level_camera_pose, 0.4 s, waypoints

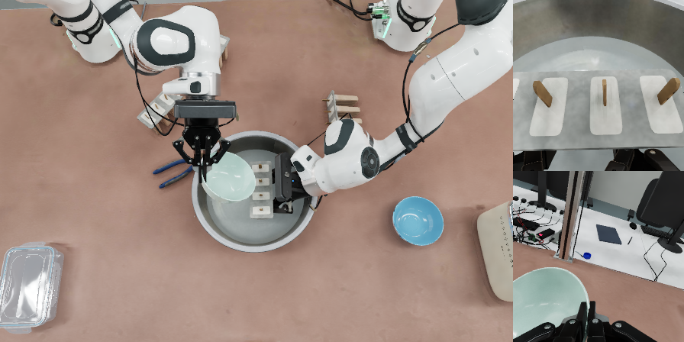R -143 761 247, -3 48 -88, -95 -29 -13, 7. L -1 1008 271, -67 74 0, 0 0 100, 61. Camera 1042, -3 95 32, 100 3 0
R464690312497548412405471487007 L500752318433574500500500600061

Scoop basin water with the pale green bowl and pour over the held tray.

R479679318482510402434425505000 L500754318433574500499500600021
